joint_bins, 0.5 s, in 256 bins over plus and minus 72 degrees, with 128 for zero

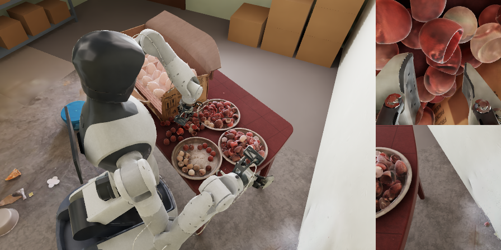R joints -80 -58 120 -130 -35 -7 77, 458 -344 288, 93 25 -27, 26 -97 -3, 126. L joints 145 77 -111 -101 59 -46 9, 367 235 39, -13 17 -98, -66 72 22, 37. Camera 3 -717 1123, 25 61 -75, 93 -38 0

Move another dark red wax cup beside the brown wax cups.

128 128 128 128 128 128 128 255 129 135 135 129 124 136 131 69
